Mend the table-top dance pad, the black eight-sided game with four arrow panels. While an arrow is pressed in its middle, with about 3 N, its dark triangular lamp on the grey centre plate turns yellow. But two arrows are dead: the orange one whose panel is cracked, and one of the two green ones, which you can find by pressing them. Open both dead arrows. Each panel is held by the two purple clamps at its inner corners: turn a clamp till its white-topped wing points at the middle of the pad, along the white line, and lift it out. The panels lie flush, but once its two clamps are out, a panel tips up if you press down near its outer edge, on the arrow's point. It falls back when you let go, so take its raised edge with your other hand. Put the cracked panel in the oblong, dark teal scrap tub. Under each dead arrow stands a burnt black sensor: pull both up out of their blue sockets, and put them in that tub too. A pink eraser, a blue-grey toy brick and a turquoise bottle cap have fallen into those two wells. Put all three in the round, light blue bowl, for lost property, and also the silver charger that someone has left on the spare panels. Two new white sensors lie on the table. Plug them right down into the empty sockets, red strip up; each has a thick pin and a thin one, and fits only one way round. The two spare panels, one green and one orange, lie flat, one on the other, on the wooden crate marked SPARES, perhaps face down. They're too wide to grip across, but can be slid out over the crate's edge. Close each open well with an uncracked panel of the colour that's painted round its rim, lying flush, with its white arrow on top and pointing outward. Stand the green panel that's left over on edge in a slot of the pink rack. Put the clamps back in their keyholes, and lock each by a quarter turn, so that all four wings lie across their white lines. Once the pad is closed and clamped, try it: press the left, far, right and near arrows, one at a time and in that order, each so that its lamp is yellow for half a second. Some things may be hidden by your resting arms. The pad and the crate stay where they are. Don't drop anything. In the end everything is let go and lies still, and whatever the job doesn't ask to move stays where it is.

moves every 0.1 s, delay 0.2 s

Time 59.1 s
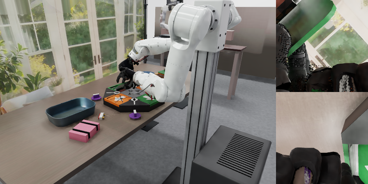C523 R479621598522597492598478504087e577551578 L479618569463586534437449559008e534585452

R498496501 L494473476497507499500
R498497502 L489477473497506500500
R498497502 L486480472497506501500
R498497502e500494504 L486481470497507500500
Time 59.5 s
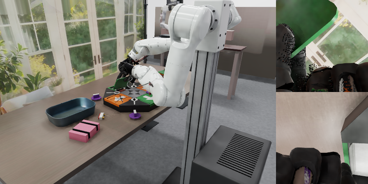C523 R479620598522597492598478504087e577550578 L479609562467589533440454566004e532585442

R498497502e500494504 L485481467497507500499
R500496506 L490485480498504501499
R499496505 L490486481498505501499
R498496503 L490485475497508500499
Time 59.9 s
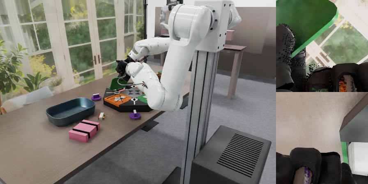C523 R479621597522597492597478504087e577550578 L475604550472591530446459574004e526583429

R498496503 L483481468497508501499
R498496503 L489485481499504501499
R498496503 L489486481498504502499
R498496503 L490486474496507500499e482482474
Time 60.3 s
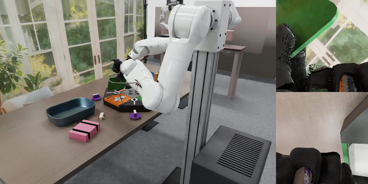C523 R479621598522597492597478504087e577549578 L472602541477593528453465581004e522579420

R498496503 L484482468496508501499e480477470
R498497502 L489486481498505502499
R499498501 L489488481498504501499
L491488474497508499499
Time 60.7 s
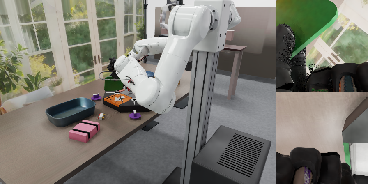C523 R479620598522597492598479504087e577549579 L468598529481595524461470587004e516572410

L484486467496508501499
L489490480498504501499
L490492481498505501499
L491492474496508500499
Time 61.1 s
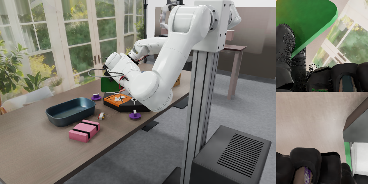C523 R479620598522597492598479503087e577549579 L465595519485597520469476592004e512565401

Re500495503 L483492466495508500499
Re500495503 L489493480498505501499
R501500502 L488496480497504501499
L490497473496508499499
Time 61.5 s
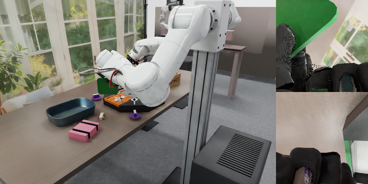C523 R479620598521597492598479503087e577548579 L461593508488598516478482596004e509556395

L484496466495508500499
L489497480497504501499
L490499480497505500499
L491500473496508499499
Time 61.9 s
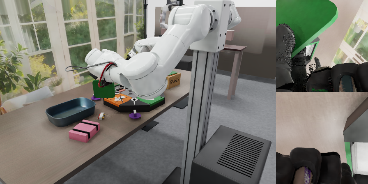C523 R479620599521597492598479503087e577548579 L458593497491599511487488598004e506548390

L484500467495508500499
L490499481497505500499
L490499481497505500499e492480497
L490500473496508499499e491476498
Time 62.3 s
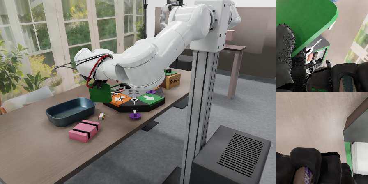C523 R479620599521597492598479503087e577548579 L454594487494600505497494600004e504540388

L485502466494508500499
L491500481497505500499
L492499483498505500499
L492500479497507499499
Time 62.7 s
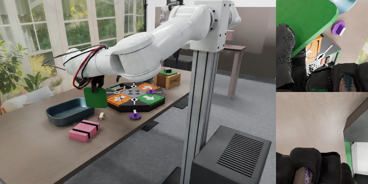C523 R479620599521597492598479503087e577548579 L451595476496600499507501600004e501534387

L489500478497505499499
L491498484498504500499e495492502
L494499489499503500499e495492502
L495499491499503501499
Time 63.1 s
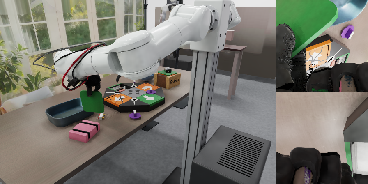C523 R479620599521597492598479503087e577548579 L448597467497600495515505599004e500532388

L496499492499503500499
L496498494499503500499
L496498496
L497498496500502500499
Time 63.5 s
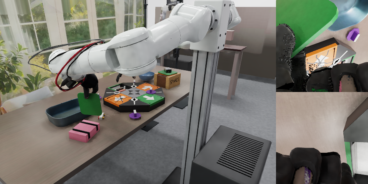C523 R479620599521597492598479503087e577548580 L446597462497600492519508598004e499531389

Re500495503 L498498495500503500499
Re500495503 L498498496
R501500502 L498498499500502500499
L499498500
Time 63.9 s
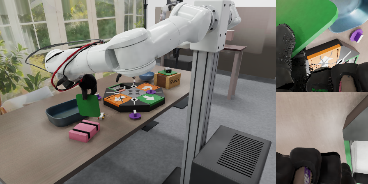C523 R479620598521597492598479503087e577547580 L445597459498600491521509597004e498531389

L500497503e498495500
L500498503e498494500
L499498501
L499498502
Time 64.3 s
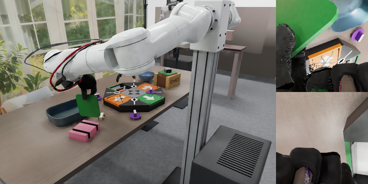C523 R479620598521597492598479503087e577547580 L445597459499600491522509597004e498531390

L499498502
L499498502
L499498502
L500499502
L500499502
L500499502
L500498502
L501498502
L501498502
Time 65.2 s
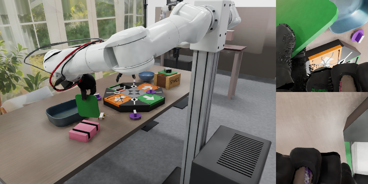C523 R479620598521597492598479503087e577547580 L445597459498600490522510597004e497530390

L500498502
L500498502
L500498503
L500498503
L500498502
L500498502
L500498502
L500498502
L500498502
L500498502
L500499502
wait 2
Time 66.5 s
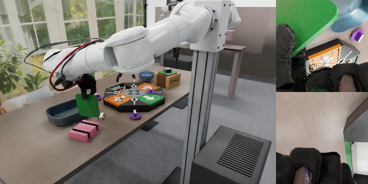C523 R479620598521597492598479503087e577547580 L445597459498600491523510597004e497530390

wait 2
L501507500501500502499
L502512500501501504499
L502514497499501504499
L502509498
L501507499
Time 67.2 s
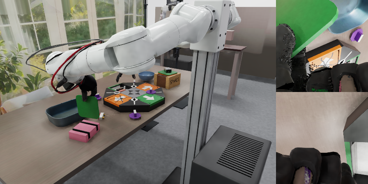C523 R479620599521597492598479503087e577547580 L445600459494599492523509597004e498530389

L500507499500500501499
L500508499
L501509498500500501499
L500509499
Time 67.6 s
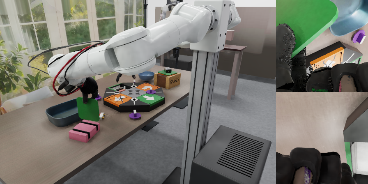C523 R479620599521597492598479503087e577547580 L445602459492599492524510597004e498530389

L500508499500500501499
L500504499
L500502498
hold
